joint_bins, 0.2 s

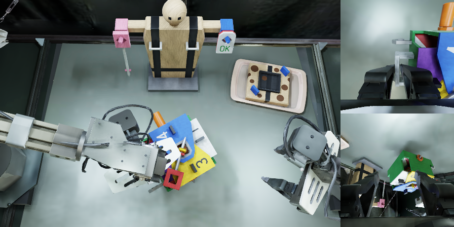R joints 29 -31 45 -40 60 76, -25 -184 202, 32 56 -77, -87 49 0, 60. L joints -8 13 4 10 81 -132, -26 88 134, 19 12 -97, 52 -85 0, 8. Camera -176 27 808, 40 0 -92, 2 -100 0

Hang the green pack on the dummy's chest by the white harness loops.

128 128 128 128 128 128 241 125 133 115 141 143 151 0
